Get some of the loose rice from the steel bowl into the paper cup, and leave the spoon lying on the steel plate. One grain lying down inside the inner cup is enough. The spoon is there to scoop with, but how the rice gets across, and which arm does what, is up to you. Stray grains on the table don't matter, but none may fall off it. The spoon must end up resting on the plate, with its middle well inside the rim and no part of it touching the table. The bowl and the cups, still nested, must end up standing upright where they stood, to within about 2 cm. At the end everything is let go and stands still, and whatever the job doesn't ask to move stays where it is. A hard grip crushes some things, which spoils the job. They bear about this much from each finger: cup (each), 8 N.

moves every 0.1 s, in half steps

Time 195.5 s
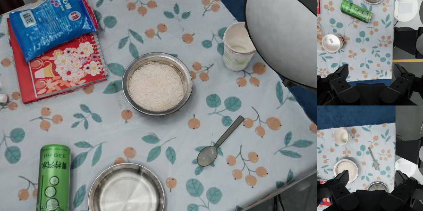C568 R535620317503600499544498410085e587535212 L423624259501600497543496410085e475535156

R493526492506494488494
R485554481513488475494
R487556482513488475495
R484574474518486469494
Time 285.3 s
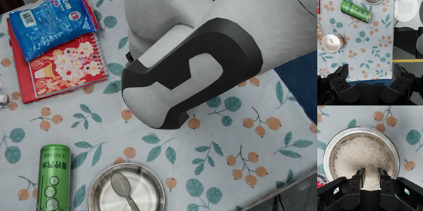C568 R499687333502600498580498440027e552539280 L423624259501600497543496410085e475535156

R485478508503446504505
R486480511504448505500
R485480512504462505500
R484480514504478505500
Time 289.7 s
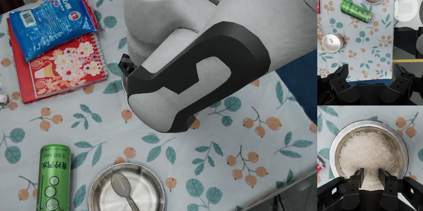C568 R498688334500600501594500467030e553539282 L423624259501600497543496410085e475535156

R499506497
R499506497
R499506497
R499506497
R499506497
R499506497
R499506497
R499506497
R499506497
R499506497
R499500497
R499496497
R499490497
R499484497
R499482497498488499500
R500480500498474499500
R499478502498460499500
R499478502498452499500
R501480503498454499500
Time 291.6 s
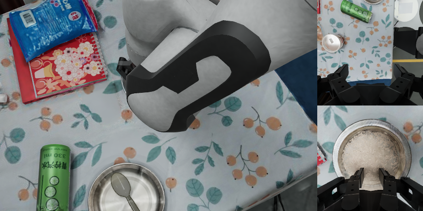C568 R497687335499600501599501484030e553539282 L423624259501600497543496410085e475535156

R503482504498458499500
R505484503499472497500
R504484502497482496500
R503484499496490498500
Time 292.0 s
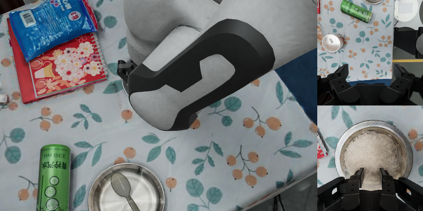C568 R498687335499600501600501496030e553539282 L423624259501600497543496410085e475535156

R501484498496492498500
R500484500498494499500
R500484500498494499500
R500484500
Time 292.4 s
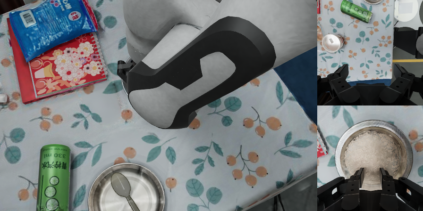C568 R498686335500600500600500498030e554539282 L423624259501600497543496410085e475535156

R500486500
R501488498
R501490498
R502492496
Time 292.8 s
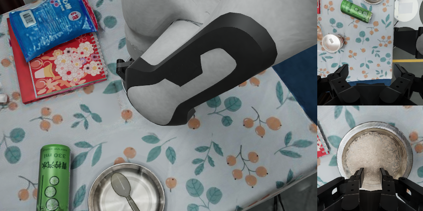C568 R497686335500600500600500499030e555539282 L423624259501600497543496410085e475535156

R504492497
R504494497
R503496495
R503500495
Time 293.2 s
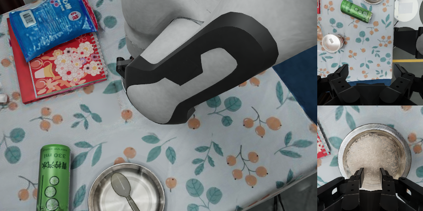C568 R497685336500600500600500499030e555539282 L423624259501600497543496410085e475535156

R502502492
R502502492
R501502494
hold
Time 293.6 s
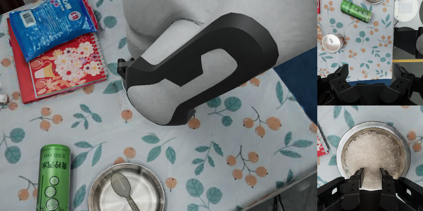C568 R498685335500600500600500499030e555539281 L423624259501600497543496410085e475535156

hold
hold
hold
hold
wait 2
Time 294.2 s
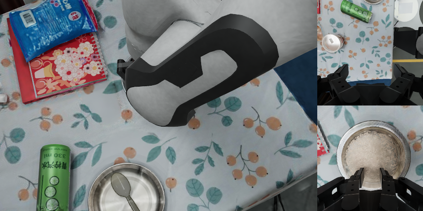C568 R498685335500600500600500499030e555538281 L423624259501600497543496410085e475535156

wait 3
R501504503
R501508503
R500510504
R500514504
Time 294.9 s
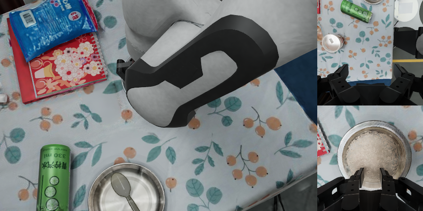C568 R497685335500600500600500499030e555538281 L423624259501600497543496410085e475535156

R500514504
R500516504
R500518504
R498520504
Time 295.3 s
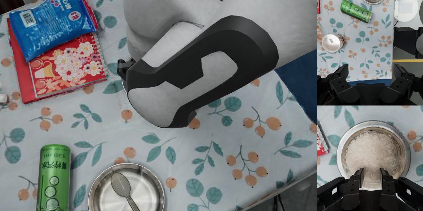C568 R498685335500600500600500499030e555539281 L423624259501600497543496410085e475535156

R498522504
R497522505
R497522505
R497520505
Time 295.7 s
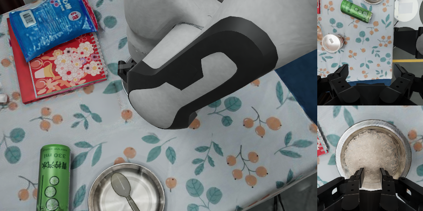C568 R498686335499600500600501499030e554539281 L423624259501600497543496410085e475535156

R497518505
R497516505
R496516507
R496514507
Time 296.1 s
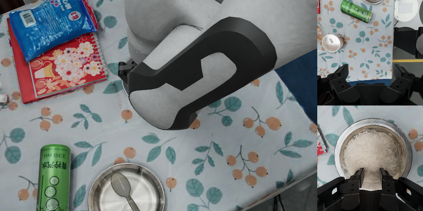C568 R498687334499600500600501499030e554539282 L423624259501600497543496410085e475535156

R496512507
R496508507
R496508507
R497508505
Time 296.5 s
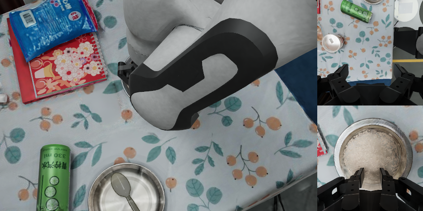C568 R498687335500600501600500499030e554539283 L423624259501600497543496410085e475535156

R498508504
R499508502
R500508500
R500508500
R500508500
R500508500
R500508500
R500508500
R500508500
R500508500
R499508497
R500506496
R500506491
R500506487
R500506482
R500506478
R502506474
R502506470
R502506465
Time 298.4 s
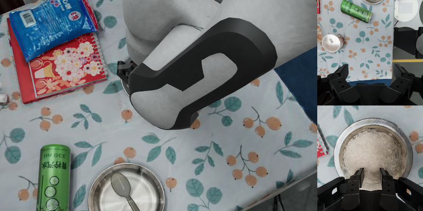C568 R497687335500600501600500499030e554540283 L423624259501600497543496410085e475535156

R502504461
R503500463
R505496464
R507490465
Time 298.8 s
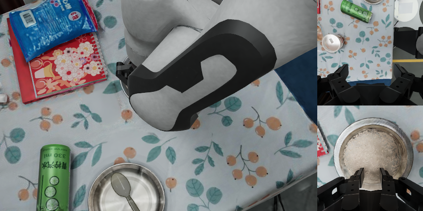C568 R497687335500600501600500499030e554540283 L423624259501600497543496410085e475535156

R507486465
R507486470
R507484474
R507486477
R508488480
R508490480
R508494480
R508494480
R508494480
R508494480
R508494480
R508494480
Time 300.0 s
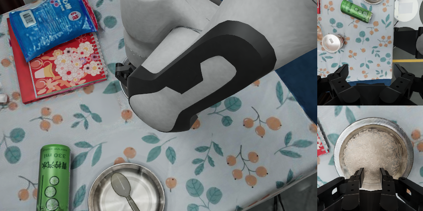C568 R497687334500600501600500500030e554540283 L423624259501600497543496410085e475535156

R507492481
R508492484
R506492492
R505494498
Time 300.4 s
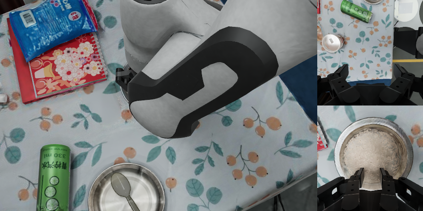C568 R497687332500600500600500500030e554539281 L423624259501600497543496410085e475535156

R504494502
R504494502
R503494504
R503494504
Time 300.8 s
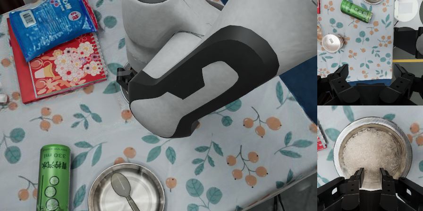C568 R497687332500600500600500498030e554539281 L423624259501600497543496410085e475535156

R503494504
R500494504
R498494504
R498496504
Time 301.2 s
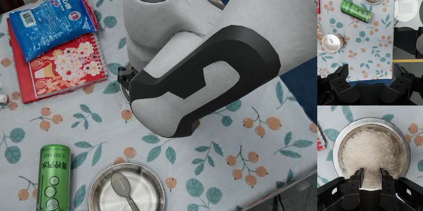C568 R498686332500600500600500498030e554538281 L423624259501600497543496410085e475535156

R498496504
hold
hold
hold
hold
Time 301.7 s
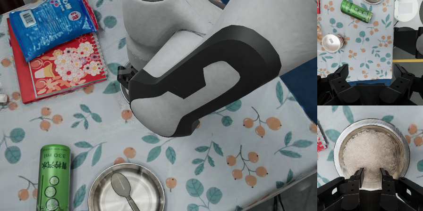C568 R498686332500600500600500498030e554538280 L423624259501600497543496410085e475535156

R498502504
R498502508
R499502511
R499502515
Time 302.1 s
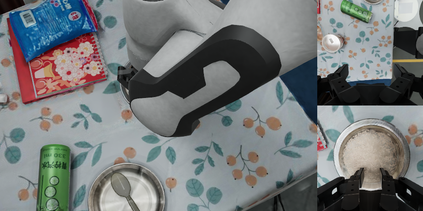C568 R498686332500600500600500499030e554538280 L423624259501600497543496410085e475535156

R497502514
R496502512
R497502510
R495504509
R495504509
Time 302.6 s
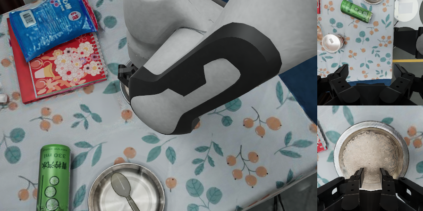C568 R498686333500600500600500499030e555538281 L423624259501600497543496410085e475535156

R496504507
R497504505
R498506504
R499508502
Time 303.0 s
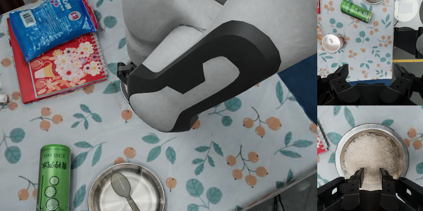C568 R498685333500600501600500499030e555538281 L423624259501600497543496410085e475535156

R499508502
R499506502
R499504502
hold
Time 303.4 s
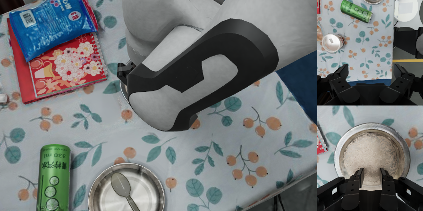C568 R498686334500600500600500499030e554539282 L423624259501600497543496410085e475535156

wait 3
R500500500
R500504500
R500506500
R500508500
R498510499
R498512499
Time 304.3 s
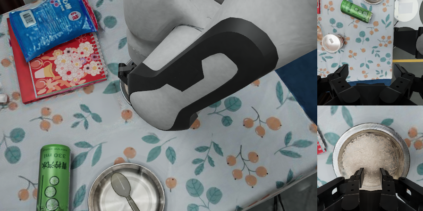C568 R498687334500600499600500498030e554539282 L423624259501600497543496410085e475535156

R496510500
R496508500
R496508500
R496508500
R496508500
R496506500
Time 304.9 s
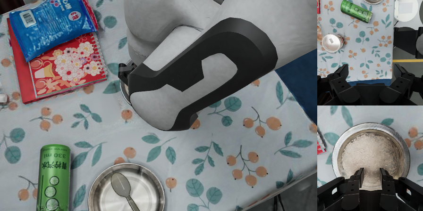C568 R498687334500600500600500499030e554539282 L423624259501600497543496410085e475535156

R496506500
R496506498
R498506499
R499506497
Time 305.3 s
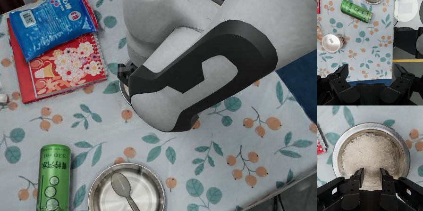C568 R498687334500600500600500500030e554539282 L423624259501600497543496410085e475535156

R499506497
R499506497
R499506497
R499500497
R499496497
R498492499498494499500
R496490498498486499500
R494492499498472499506
R491492500498460499506
R494492499498468499505
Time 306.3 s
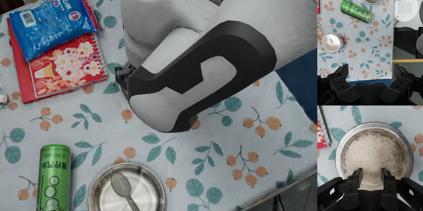C568 R497687334500600501599500513036e554539283 L423624259501600497543496410085e475535156

R497492501498480499500
R504490502498490499500
R504492502498494499500
R505492503
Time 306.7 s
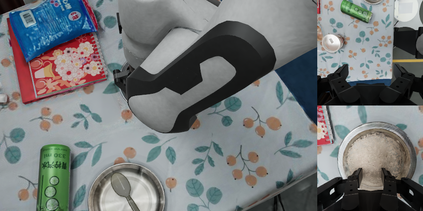C568 R496687334499600501598500518036e554540283 L423624259501600497543496410085e475535156

R505492503
R505492503
R504492502
R503494499
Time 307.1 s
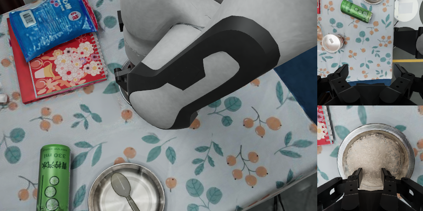C568 R497687334499600500598501519036e555540283 L423624259501600497543496410085e475535156

R501496498
R502496496
R501496498
R503496499
R503496499
R503496499
R503496499
R503496499
R503496499
R503496499
R503498499
R503502499
R501506498
R501508498
R501510498
R501512498
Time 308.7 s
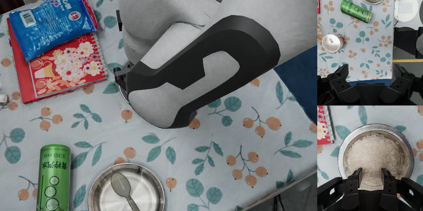C568 R496686334500600500598500520036e555539283 L423624259501600497543496410085e475535156

R501514498
R501516498
R501516498
R502516496
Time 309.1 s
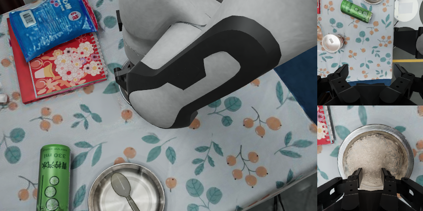C568 R497686334500600500598500521036e555540283 L423624259501600497543496410085e475535156

R500516496
R500516496
R497516496
R495512497
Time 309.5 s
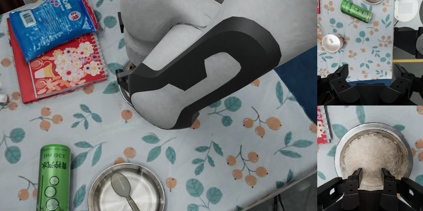C568 R498687334501600500598499521036e555540283 L423624259501600497543496410085e475535156

R494508499
R494508499
R494508499
R494508499
R494508499
R494508499
R494508499
R494508499
R494508499
R494508499
R494508499501502503487
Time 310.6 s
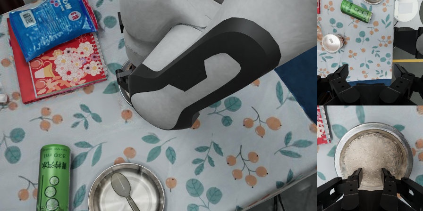C568 R497687334501600500598499520035e555540283 L423624259501600497543496410085e475535156

R494508499501502503487
R495508497499502502489
R496504495
R496504495
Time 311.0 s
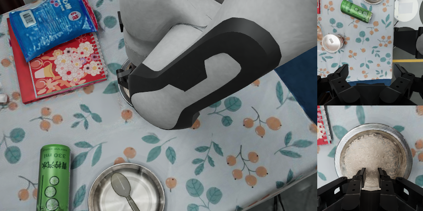C568 R497687334501600500598499520023e555540283 L423624259501600497543496410085e475535156

R496504495
R496504495
R496504495
R496504495
R496504495
R496504495
R496504495
R496504495
R496504495
R496504495
R496504495
R496504495
R496504495
R496504495
R496504495
R496504495
R496504495
R496504495
R496500495499500502495
R496496495499500502495
R496496495499500502477
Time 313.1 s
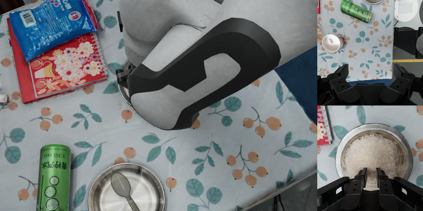C568 R497687334500600500598500519017e555540283 L423624259501600497543496410085e475535156

R499498497499500502482
R501498498500500500483
R505498496
R505496498
